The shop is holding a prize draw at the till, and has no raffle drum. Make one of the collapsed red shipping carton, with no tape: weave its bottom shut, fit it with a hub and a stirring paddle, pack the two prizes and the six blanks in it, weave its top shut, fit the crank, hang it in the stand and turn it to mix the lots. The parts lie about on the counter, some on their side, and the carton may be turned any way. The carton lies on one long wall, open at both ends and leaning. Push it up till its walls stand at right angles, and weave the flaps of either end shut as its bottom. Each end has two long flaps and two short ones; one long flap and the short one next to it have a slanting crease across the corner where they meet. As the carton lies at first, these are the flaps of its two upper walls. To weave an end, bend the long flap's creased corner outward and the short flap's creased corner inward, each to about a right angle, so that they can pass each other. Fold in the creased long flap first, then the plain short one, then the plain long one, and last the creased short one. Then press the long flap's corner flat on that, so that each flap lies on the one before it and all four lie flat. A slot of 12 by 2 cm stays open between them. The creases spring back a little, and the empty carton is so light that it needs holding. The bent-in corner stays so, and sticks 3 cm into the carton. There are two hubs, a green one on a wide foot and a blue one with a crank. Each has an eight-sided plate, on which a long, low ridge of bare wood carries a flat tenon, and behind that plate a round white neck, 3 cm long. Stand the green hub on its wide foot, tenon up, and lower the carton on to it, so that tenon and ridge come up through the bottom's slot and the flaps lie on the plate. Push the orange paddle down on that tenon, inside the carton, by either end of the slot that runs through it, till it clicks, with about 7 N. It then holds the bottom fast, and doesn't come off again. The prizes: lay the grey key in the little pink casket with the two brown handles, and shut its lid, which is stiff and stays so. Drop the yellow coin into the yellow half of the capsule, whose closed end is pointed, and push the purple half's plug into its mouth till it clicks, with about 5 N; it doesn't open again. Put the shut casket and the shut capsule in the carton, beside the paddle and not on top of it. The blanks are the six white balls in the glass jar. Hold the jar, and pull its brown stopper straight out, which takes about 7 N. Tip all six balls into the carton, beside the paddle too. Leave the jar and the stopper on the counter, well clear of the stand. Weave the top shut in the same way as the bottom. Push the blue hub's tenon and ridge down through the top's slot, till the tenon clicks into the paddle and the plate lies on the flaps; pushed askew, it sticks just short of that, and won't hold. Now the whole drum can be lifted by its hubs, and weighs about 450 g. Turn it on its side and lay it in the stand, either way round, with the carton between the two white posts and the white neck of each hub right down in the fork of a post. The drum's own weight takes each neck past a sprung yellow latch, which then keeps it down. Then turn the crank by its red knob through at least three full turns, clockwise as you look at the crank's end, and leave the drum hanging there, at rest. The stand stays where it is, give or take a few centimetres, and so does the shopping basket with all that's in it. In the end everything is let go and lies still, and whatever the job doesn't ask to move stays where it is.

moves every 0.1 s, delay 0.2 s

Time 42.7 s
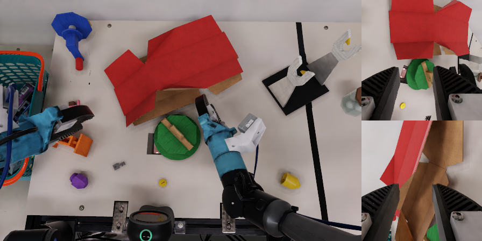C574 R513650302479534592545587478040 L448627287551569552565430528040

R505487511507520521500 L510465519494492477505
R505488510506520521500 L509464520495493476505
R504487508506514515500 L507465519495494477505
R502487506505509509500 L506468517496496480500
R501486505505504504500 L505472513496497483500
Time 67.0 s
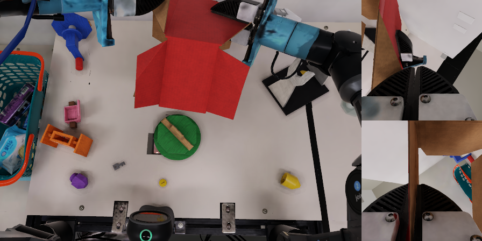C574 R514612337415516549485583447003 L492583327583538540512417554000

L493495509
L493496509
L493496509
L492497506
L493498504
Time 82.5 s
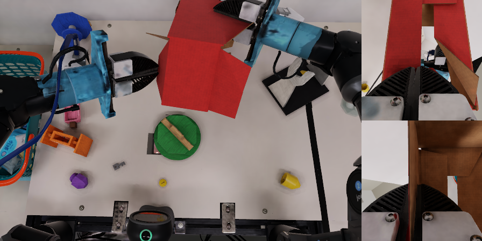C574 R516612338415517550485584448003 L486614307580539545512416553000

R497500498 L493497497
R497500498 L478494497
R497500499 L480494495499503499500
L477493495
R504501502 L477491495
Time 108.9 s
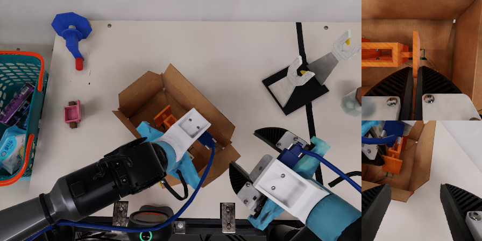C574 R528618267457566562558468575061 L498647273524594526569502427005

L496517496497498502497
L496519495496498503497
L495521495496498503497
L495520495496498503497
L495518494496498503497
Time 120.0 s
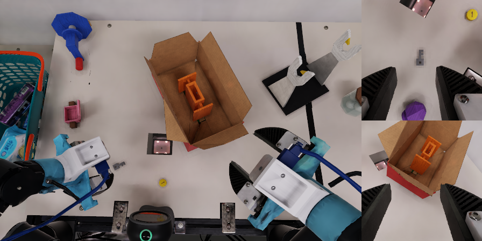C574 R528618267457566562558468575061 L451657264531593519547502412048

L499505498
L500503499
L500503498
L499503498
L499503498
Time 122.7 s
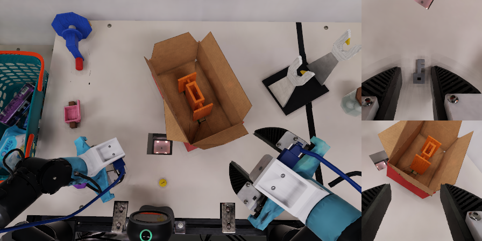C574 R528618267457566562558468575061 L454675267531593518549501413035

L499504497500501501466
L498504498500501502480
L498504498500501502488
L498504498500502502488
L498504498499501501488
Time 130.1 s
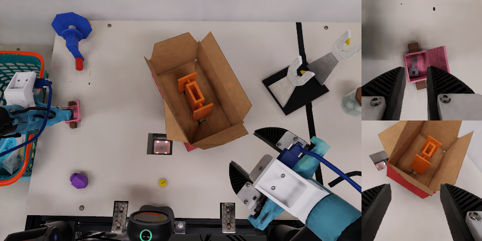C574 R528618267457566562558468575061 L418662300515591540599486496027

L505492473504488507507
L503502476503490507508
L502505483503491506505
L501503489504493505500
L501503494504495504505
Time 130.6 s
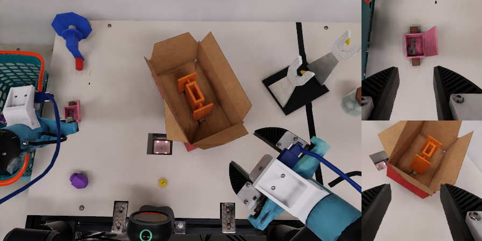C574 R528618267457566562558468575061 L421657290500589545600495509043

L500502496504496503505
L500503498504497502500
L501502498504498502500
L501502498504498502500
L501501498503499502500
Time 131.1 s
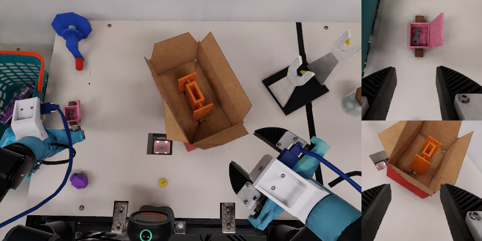C574 R528618267457566562558468575061 L422659286493588546599500516048

L501500500503499502500
L501498502
L500497503
L500497503
L500497502
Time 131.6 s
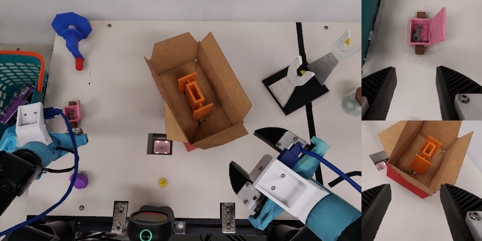C574 R528618267457566562558468575061 L422661285490587548598501518048

L500497502
L500497502
L500498502
hold
hold
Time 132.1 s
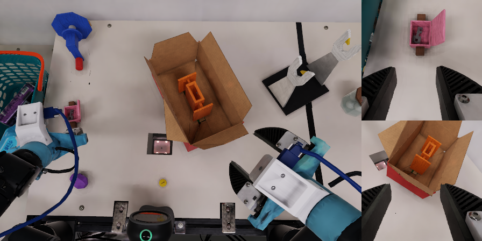C574 R528618267457566562558468575061 L422660285490587549598502518048

hold
hold
L499513508500501500489
L498526515500501500489
L497530516499501500493
L496529514
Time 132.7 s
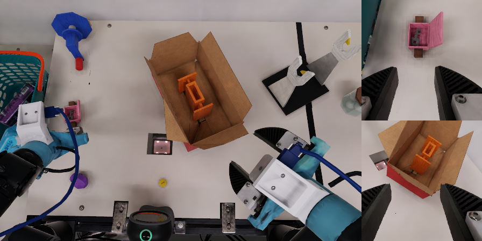C574 R528618267457566562558468575061 L422662287491586550599501517042

L496526513
L497519508
L497516506
L496516505
L496513503
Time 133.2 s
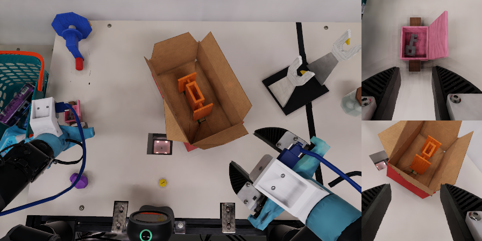C574 R528618267457566562558468575061 L422671292491586550599501515038

L496509500
L497505498
L497505497
L497505497498499500463
L497505497498499500463
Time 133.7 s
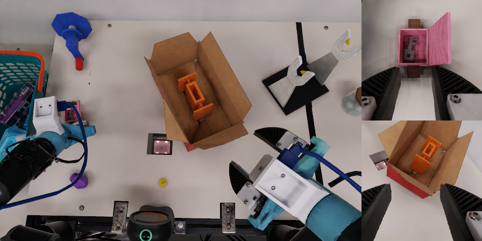C574 R528618267457566562558468575061 L422673294491586550599501515038

L497504498498499500477
L498503498498499500487
L499503498499499500487
L499503498499499500487
L499490498
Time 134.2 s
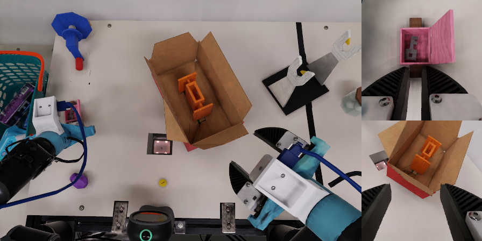C574 R528618267457566562558468575061 L421674294491586550599501515014

L499477498
L499479498
L500483501
L500488504
L500490505
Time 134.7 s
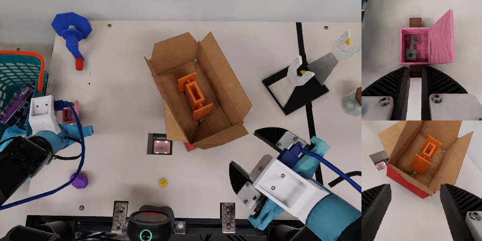C574 R528618267457566562558468575061 L421671292491588547599502516014

L500490505
L501492504
L500495502
L500498501
hold
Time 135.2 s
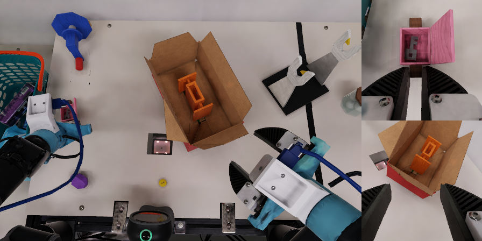C574 R528618267457566562558468575061 L421669293491587548599501516014

hold
hold
R492496509498499502488 L508487504501505501490
R483492517497498505488 L515475507502510502490
R475487524497497507493 L521466509503513502490
R470482527497496509487 L525464509503515502490
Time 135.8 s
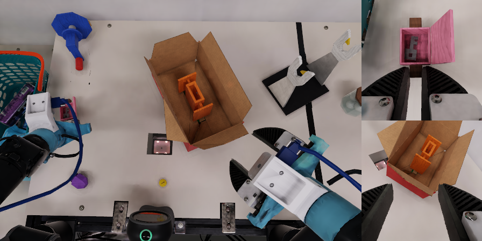C574 R527618268457567560558469575053 L421666294491587549599502515014

R469481529497496509488 L526465509503516502490
R470481528498496509493 L525467508503516503490
R470481528498496509487 L525468508503517503490
R470481529497496510487 L526468509503517503490
R472481528497496509493 L525470508503516503490
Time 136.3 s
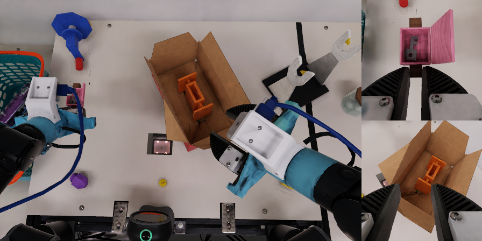C574 R516613279448566554557480580035 L431652299499584555600504495014

R471482528497496509487 L526471509504516502490
R470480528497496509487 L526473509503516502490
R472481526497496509493 L525475508503516502490
R472482526496496509487 L526477509503517503490
R472482526496496509488 L527480509503517503490
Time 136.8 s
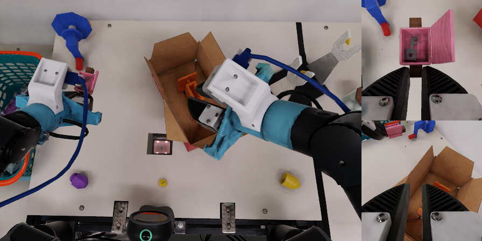C574 R504608292438563547554492584013 L440638303509581559596508474014

R473483524496496508500 L526482509502516503490
R483488514497497506500 L529481511503518503490
R492492505499498503500 L533479512503520504490
R498495499 L526486509503515503490
R500495498 L527487509503516503490
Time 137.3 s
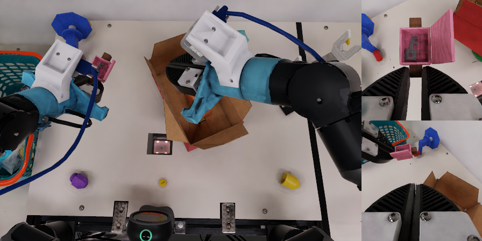C574 R494603302430559541552501586000 L450628307520578559587513453014

R500496498 L530487511503518503490
R500496498 L536485513504522504490
R500496499 L538485514505523503490
R500497499 L528492509503516502490
R500498500 L525496508502515502490
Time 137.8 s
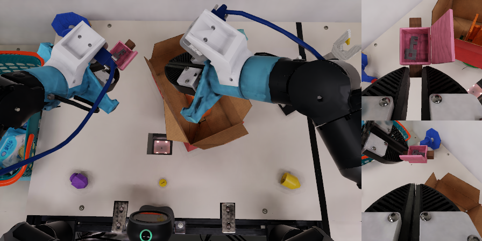C574 R493603302430559540551501586000 L462621312532576557572520434014

L524498507502514502490
L525498508502514502490
L518499505502510502490
L516500504501509501490
L515501504501508501490
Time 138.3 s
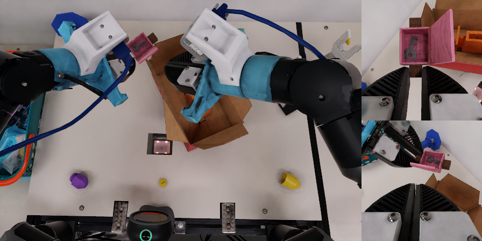C574 R493603302429558540551501586000 L471618316541574553556525421014

L515501504501508501490
L514502504501507501490
L513502503500506501490
L513502503500506500490
L513502503500506500490
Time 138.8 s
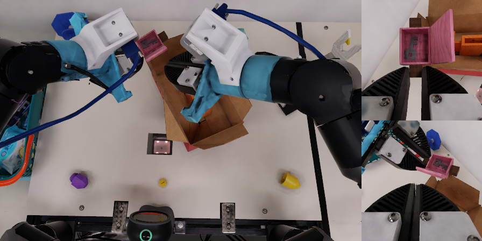C574 R493602302429558540551501586000 L475617318545574551548528417014

L511502502500505500490
L508503501500503500490
L505503501
L505503500
L505503500
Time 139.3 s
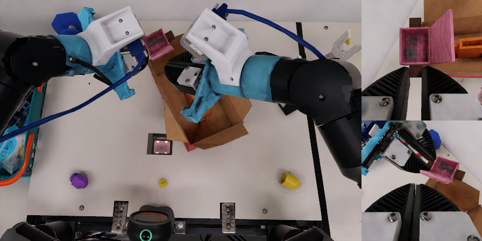C574 R493602302429558540551501586000 L478616319547573549543529415014

L505503500
L504502500
L502501501
hold
hold
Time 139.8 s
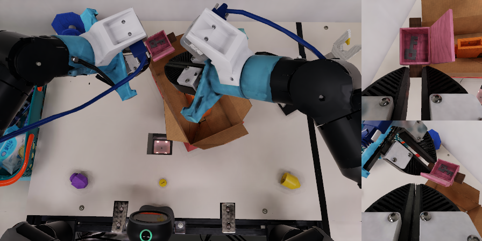C574 R493602302429558540551501586000 L479617318548574548542529414014

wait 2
R500506502
R499513505499500499500
R498520508499500498500
R498526510498501497500
R499523508498501497500
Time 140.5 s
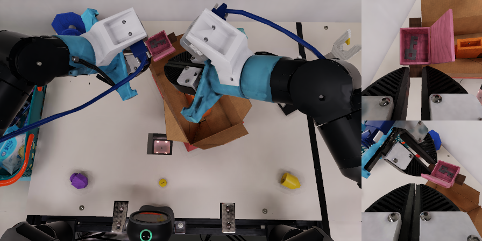C574 R493603302429558540550501587000 L479617318548574548542528414014

R499516505
R495507510
R491503517
R488500523
R487498524
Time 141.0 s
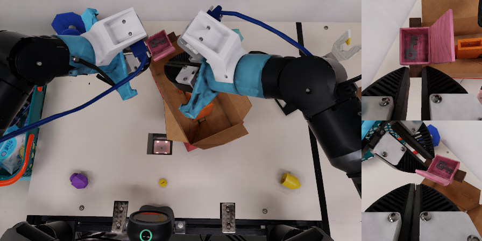C574 R493607305430560540551501586000 L479617319548574548542529414014

R486498522
R486500521
R487504520 L501499498
R489508519 L501499498
R492514516 L501499498
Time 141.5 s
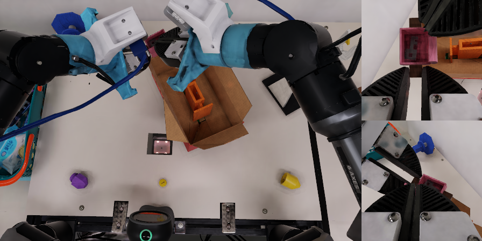C574 R488604315431559541551500586000 L479618319548574548543529414014

R494518513 L501499498
R496518510 L501499498
R497520508
R497520505
R497520503 L500498501
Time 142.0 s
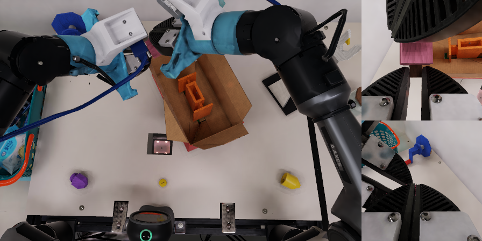C574 R486605320431559541551500586000 L479618319548574547542528414014

R498521503
R499523503
R499524503497500499500
R499522501497500499500
R500520500497500499500 L499499501
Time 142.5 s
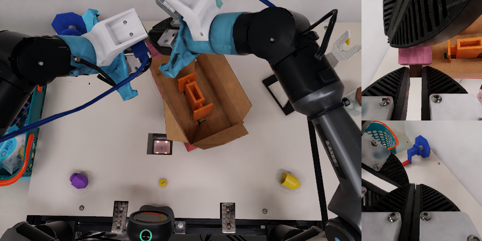C574 R485607322430558542551499586000 L479618318548574547542528414014

R500519499496500498500 L499499501
R500518498496500498500 L499499501
R500517498496500498500 L499499501
R500517498496500498500
R500515498496499498500 L498499501
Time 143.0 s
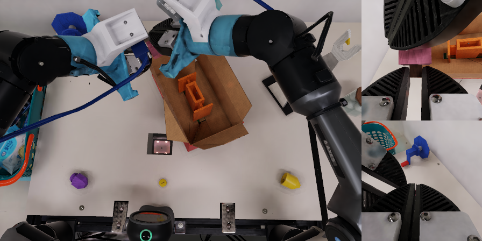C574 R485608323430557543551499586000 L479618318548574547542528414014

R500513498497499498500 L498498502
R500512498497499498500 L499498502
R500511498497499498500 L499498501
R500509498 L500497502
R500507498 L500496502
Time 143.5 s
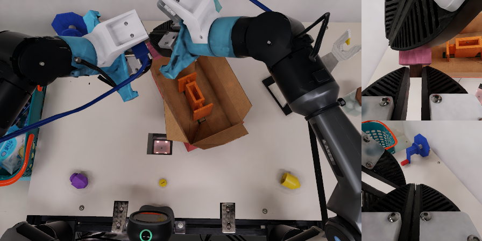C574 R485610323430558542551500586000 L479619318548575546542527413014

R500504498 L500496502
R500503498 L501496502
R500502498 L501496502
R500502498 L501496502
R500502498 L501496502
